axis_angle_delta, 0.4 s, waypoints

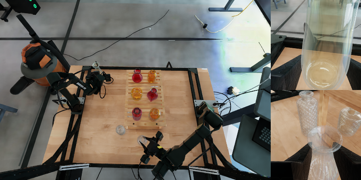R -218 -22 121, 52 75 -42, 82 -57 0, 28. L 289 326 56, 93 11 -35, 11 -99 0, 53. Camera -255 21 927, 42 1 -91, 2 -100 0

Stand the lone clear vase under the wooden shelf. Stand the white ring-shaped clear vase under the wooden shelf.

right position: 0.9 -10.3 3.2; rotation: -0.07 -0.05 1.00 8.0; gripper: 1.2
left position: -5.4 -6.4 1.7; rotation: 0.00 0.00 -1.00 26.5; gripper: 3.8
